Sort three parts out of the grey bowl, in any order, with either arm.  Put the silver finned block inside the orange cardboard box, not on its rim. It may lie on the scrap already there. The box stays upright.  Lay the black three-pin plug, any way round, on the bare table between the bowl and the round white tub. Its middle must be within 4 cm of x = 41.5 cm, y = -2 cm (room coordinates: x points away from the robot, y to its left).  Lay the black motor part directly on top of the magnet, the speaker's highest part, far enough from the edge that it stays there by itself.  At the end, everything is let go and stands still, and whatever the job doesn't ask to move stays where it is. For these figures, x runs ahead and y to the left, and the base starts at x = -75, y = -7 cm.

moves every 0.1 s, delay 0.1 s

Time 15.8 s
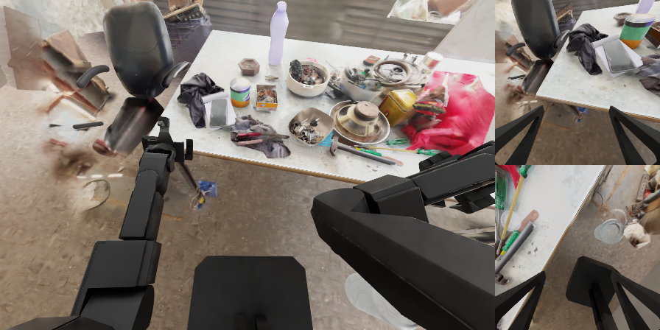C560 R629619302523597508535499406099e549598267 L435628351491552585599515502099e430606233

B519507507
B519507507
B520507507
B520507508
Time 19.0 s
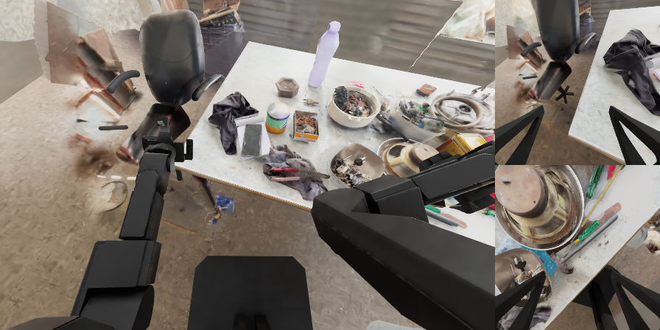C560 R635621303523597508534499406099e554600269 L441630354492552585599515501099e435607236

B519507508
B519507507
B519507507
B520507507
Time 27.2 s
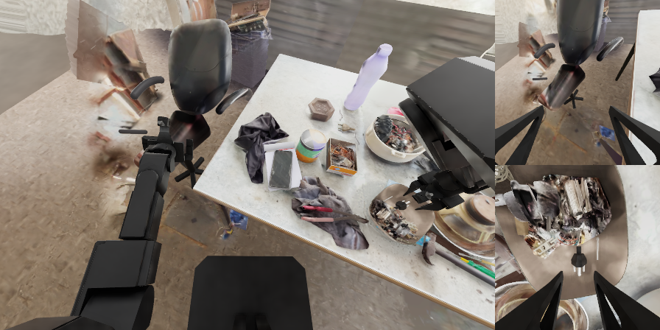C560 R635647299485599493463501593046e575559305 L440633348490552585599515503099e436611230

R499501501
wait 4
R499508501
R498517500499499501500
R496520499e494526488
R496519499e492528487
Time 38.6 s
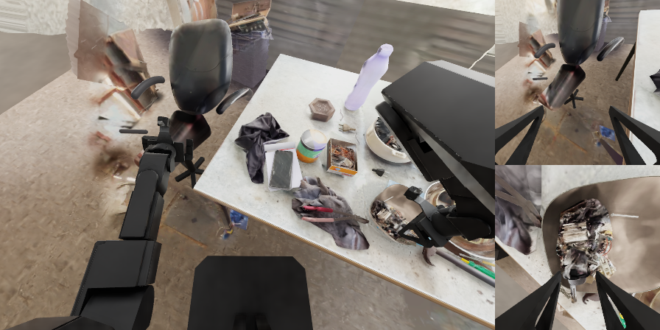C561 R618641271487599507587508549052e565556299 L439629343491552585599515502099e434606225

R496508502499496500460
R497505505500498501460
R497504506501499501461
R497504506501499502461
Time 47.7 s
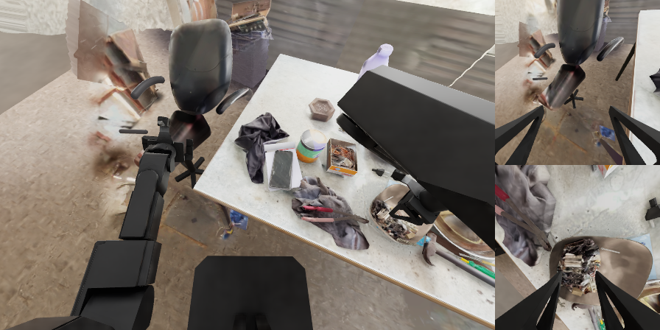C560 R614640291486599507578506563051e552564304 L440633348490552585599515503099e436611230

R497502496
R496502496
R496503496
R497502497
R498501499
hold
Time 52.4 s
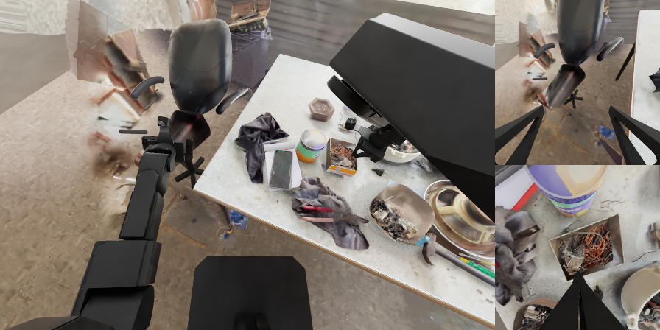C559 R593631338482598511555501583000e544544310 L440627351491552585599515502099e436604233

R501503521504496501500
R503503519504497500500
R502502516503498500500
R503501514503498501500
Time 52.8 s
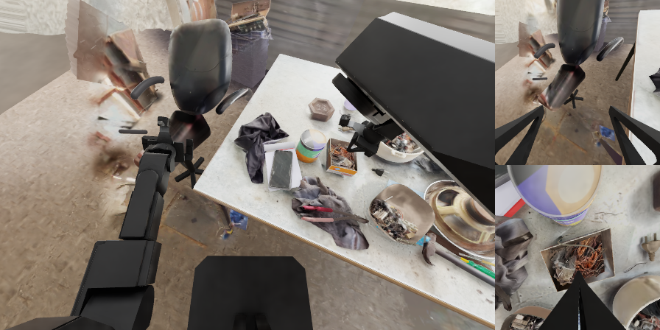C559 R591632344481597513551499586000e545543311 L440627351491552585599515502099e436604233

R504501514503498501500
R504503511502498501500
R504505509502498500500
R504504507
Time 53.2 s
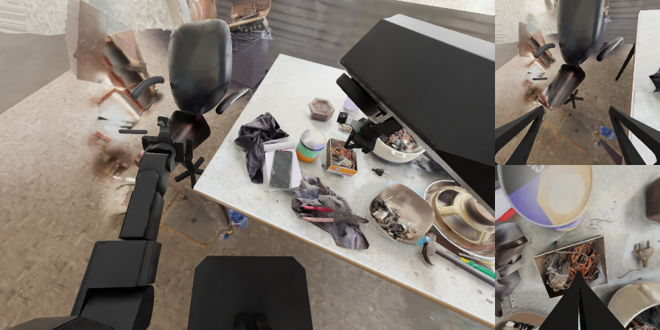C559 R591633348480597514549497587000e547544311 L440627351491552585599515502099e436604233

R504502505
R506500505
R507500504
R507500504
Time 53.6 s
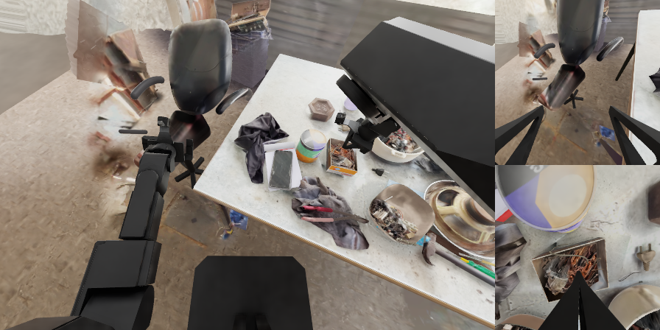C559 R590634348480597514548497588000e547544311 L440627351491552585599515502099e436604233

R506500503
R506500502
R503500501
hold
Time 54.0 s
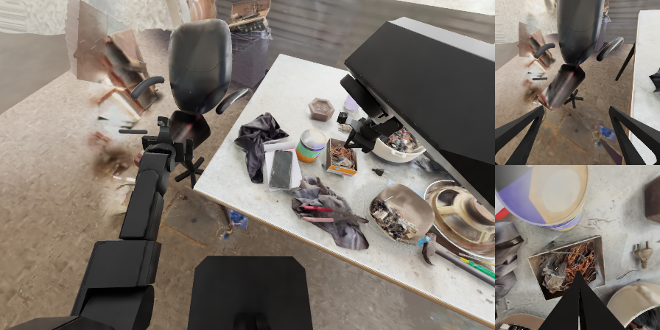C559 R591633349480597515548496587000e548544311 L440627351491552585599515502099e436604233

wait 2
R504498487500492500514
R509495474500484500509
R514495462497483497517
R511496457496483496508
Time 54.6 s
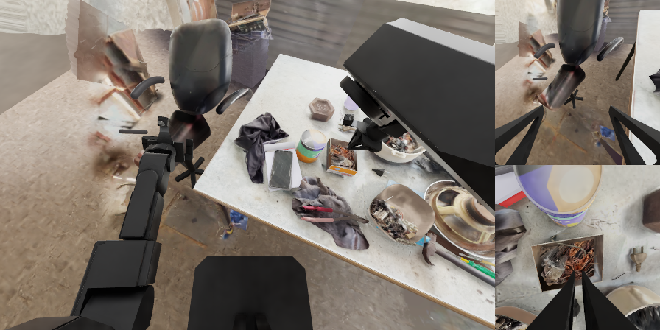C560 R594638344476596515533494594011e548552308 L440633348490552585599515503099e436611230

R507496460496482497515e478517490
R509495459496483497510e481518489
R513498458496482495515
R512497459497483497510
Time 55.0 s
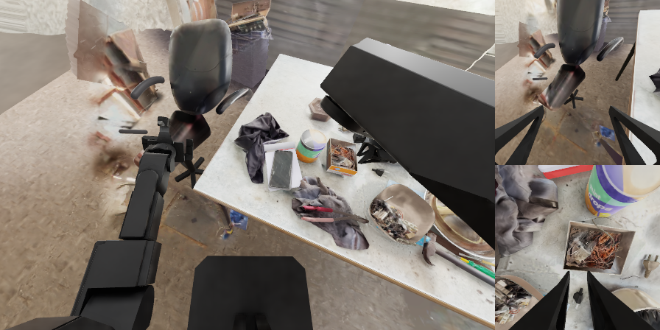C560 R598637331475597507506494600028e543557305 L440633348490552585599515503099e436611230

R512497459497483497510
R513499457497483497505
R507499470497491497500e497501499
R508500470496492497500e499499500
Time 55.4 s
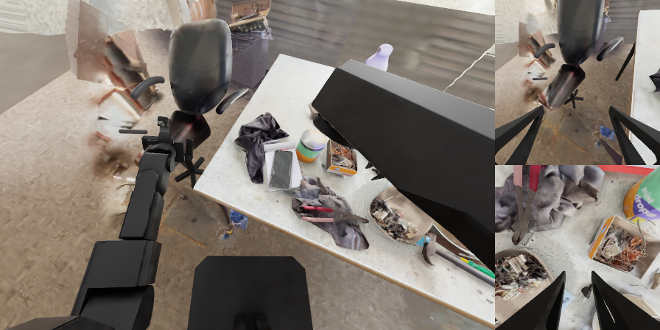C560 R603637317476597499481496598039e541562303 L440633348490552585599515503099e436611230

R506501470499487500500
R508499474499491499500
R512502467497493497500
R513503466497489497500e507508497
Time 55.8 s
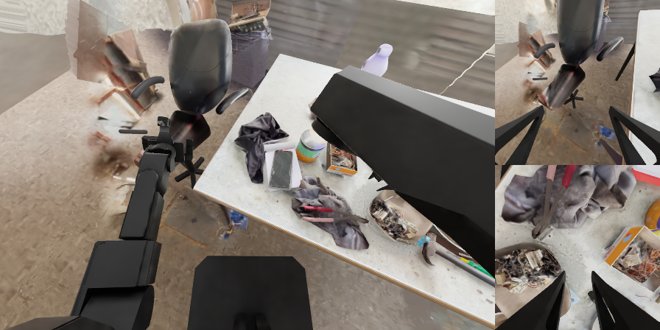C560 R604639309477597496464495593039e542564302 L440633348490552585599515503099e436611230

R515502466497491497500e509506499
R510499480
R507500482498497499500
R504502482498494499500
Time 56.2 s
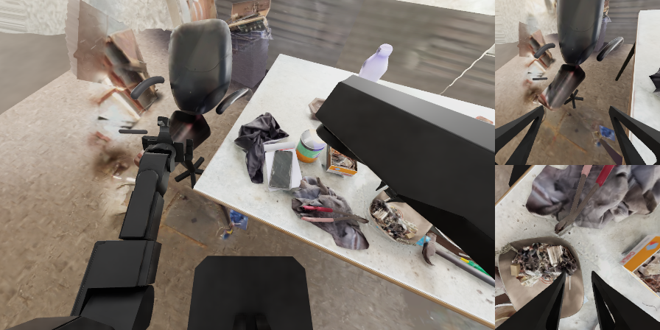C560 R607640301479597492453497588039e544567301 L440633348490552585599515503099e436611230

R507502480497496498500
R508500481497497498500e505502500
R509498486499497498500e506500502
R507497490500499499500
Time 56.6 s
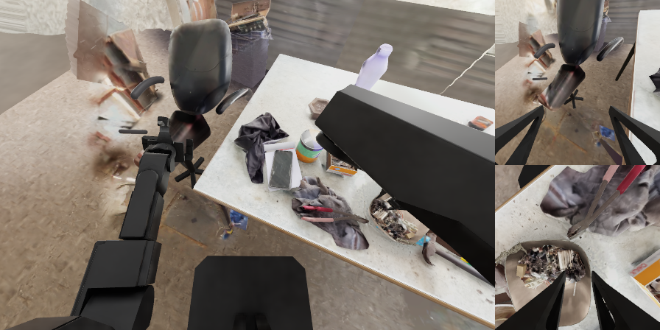C560 R608642296480597488445499583039e545570299 L440633348490552585599515503099e436611230

R504498489
R503499489499498499500
R504500487
R505499488
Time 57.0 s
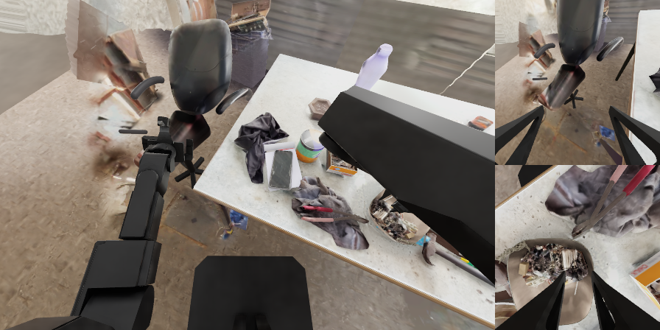C560 R609642294480597489442497581039e546570299 L440633348490552585599515503099e436611230

R504497492
R503497495
R503497496
R503497496
R503497496
R502498496
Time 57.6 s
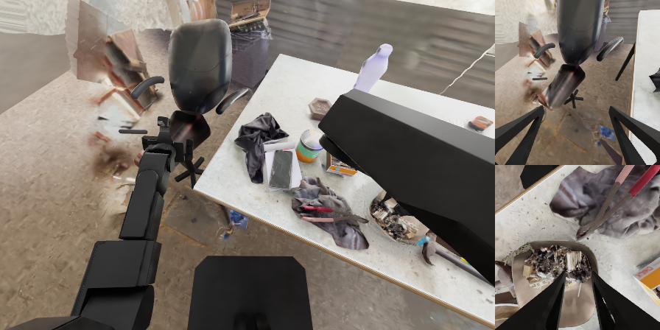C560 R610642293481597488442498582039e546571299 L440633348490552585599515503099e436611230

R501498498
hold
hold
hold
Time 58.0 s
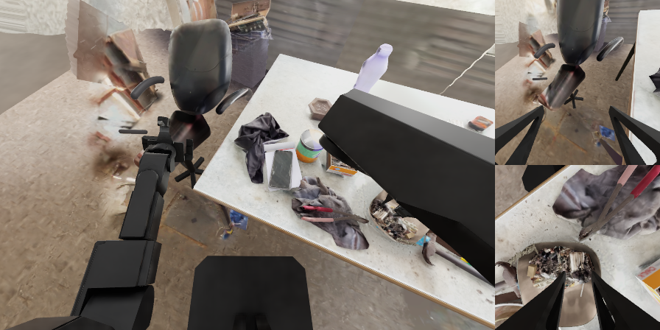C560 R610642291481597488443499582039e546571299 L440633348490552585599515503099e436611230

hold
R499507499
R498513498499501500500
R496516496
R495515498
R494514501
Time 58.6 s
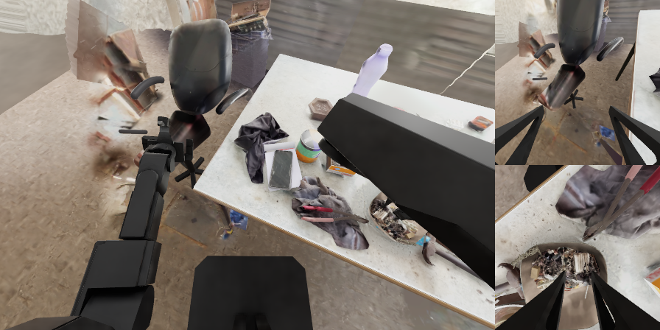C560 R611644289483598486444502583039e546573298 L440633348490552585599515503099e436611230

R494513502
R494514501
R494514501
R494514501
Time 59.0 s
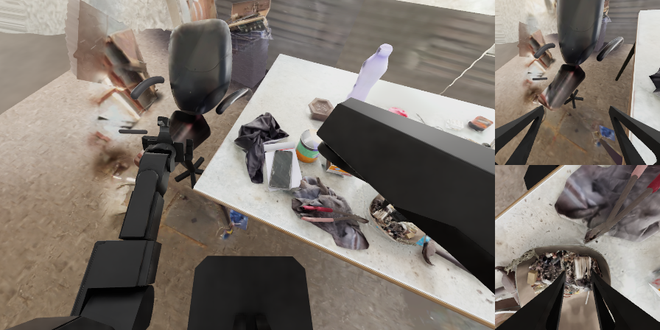C560 R610647289483597486444502583039e546574297 L440633348490552585599515503099e436611230

R494512502
R494511501501500501461
R494510501501500501461
R493509501501500502475e497508494
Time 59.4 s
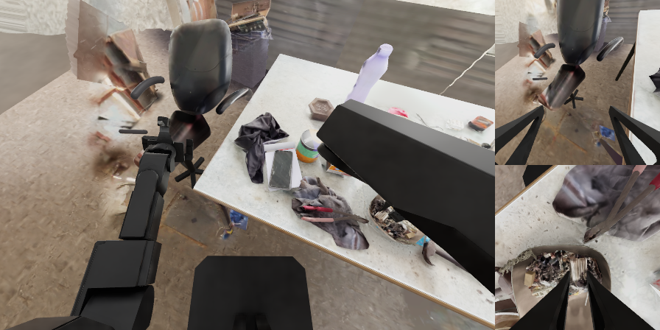C560 R611647290483598486444502583015e546575296 L440633348490552585599515503099e436611230

R500500500500500500500 B500500500
R500500500500500500500
hold
R497501502
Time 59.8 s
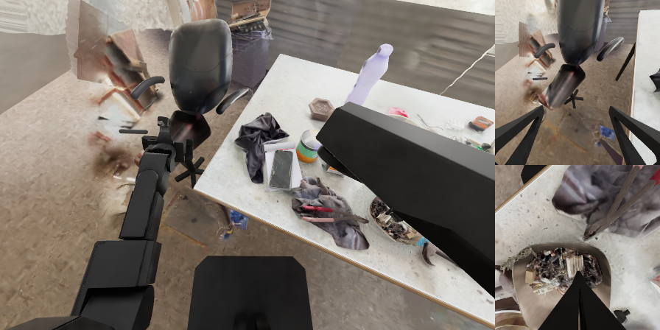C560 R612647290484598488445501583000e546575296 L440633348490552585599515503099e436611230

R496502502
R496499502500500501540
R497495502500500501540
R498496497501498501532
R498498491501497502512
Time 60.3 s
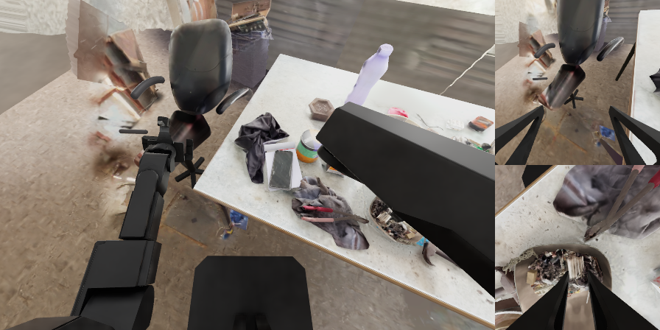C560 R611646289483598487445501583033e546575296 L440633348490552585599515503099e436611230

R499500492
R499502497
R499504500
R499507500
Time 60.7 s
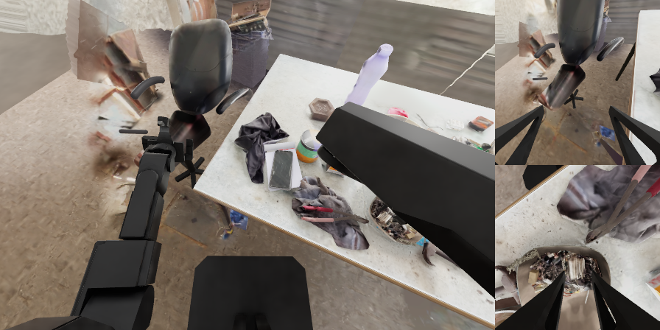C560 R611646288482598488442500582040e546575296 L440633348490552585599515503099e436611230

R498510500
R498510498
R497510499
R498510501
R498509501
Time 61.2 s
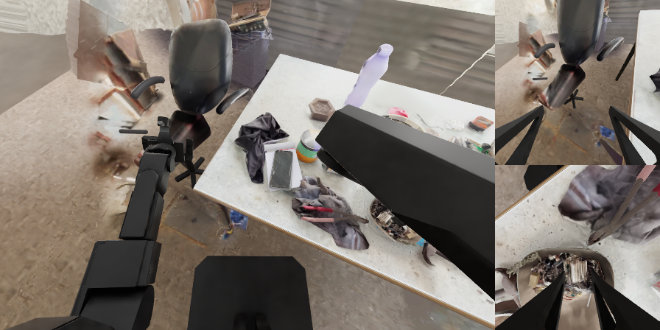C560 R611647287482598487443501582040e546576295 L440633348490552585599515503099e436611230

R498509500
R499507500
R499506500
R499505500
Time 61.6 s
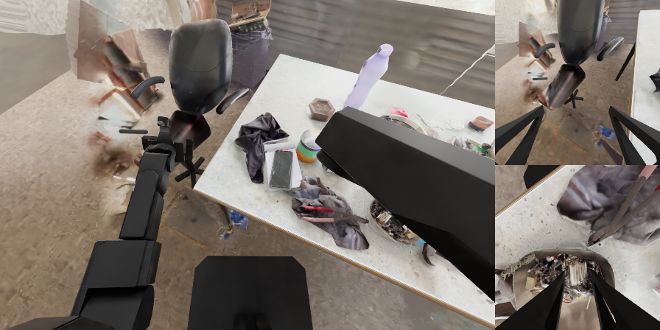C560 R610648288482597487442501582040e546577295 L440633348490552585599515503099e436611230

R499505500
R500504500
R500502500
hold
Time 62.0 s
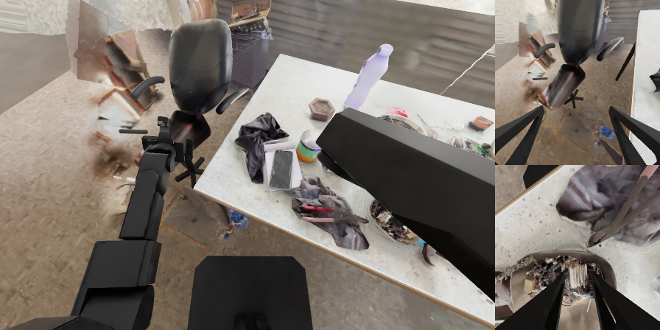C560 R610649287481597487442500582040e547577295 L440633348490552585599515503099e436611230

hold
hold
R500501500500500500460
R500501500500500500460
R500501500500500500475
